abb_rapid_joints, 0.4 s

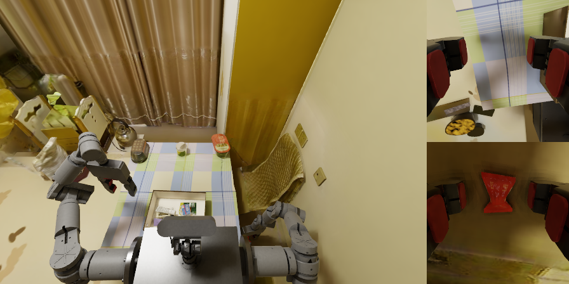R joints -48 76 107 39 -10 5 -24, 302 -388 20, 1 0 -100, 20 -98 0, 106. L joints -165 -61 134 -99 -80 130 -51, 400 429 668, -1 0 -100, -20 -98 0, 106. Camera -122 -49 1695, 66 -4 -75, -2 -100 3
T_ROB_R: MoveAbsJ [-47.8,76.0,106.8,38.6,-9.6,4.8,-24.2], vmax, fine, tool0;
T_ROB_R: g_MoveTo 106.0;
T_ROB_L: MoveAbsJ [-164.6,-60.7,133.8,-98.5,-79.7,129.5,-51.3], vmax, fine, tool0;
T_ROB_L: g_MoveTo 105.9;

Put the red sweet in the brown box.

T_ROB_R: MoveAbsJ [-48.1,75.8,107.4,38.1,-9.5,5.0,-24.6], vmax, fine, tool0;
T_ROB_R: g_MoveTo 91.2;
T_ROB_L: g_MoveTo 106.0;
